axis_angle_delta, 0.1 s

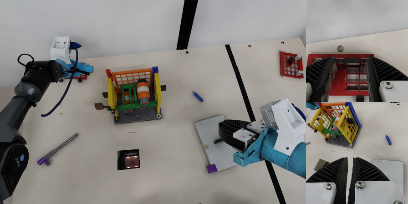R 251 -212 206, 63 49 -60, 37 -87 -33, 6. L 597 200 23, 59 -9 -80, -16 -99 0, 40. Camera 119 -21 686, 41 -5 -91, -13 -99 0

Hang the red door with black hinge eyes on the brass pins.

right position: 0.0 0.0 0.0; gripper: 0.5
left position: 0.3 -0.1 0.1; rotation: -0.28 -0.96 0.08 0.6; gripper: 4.0
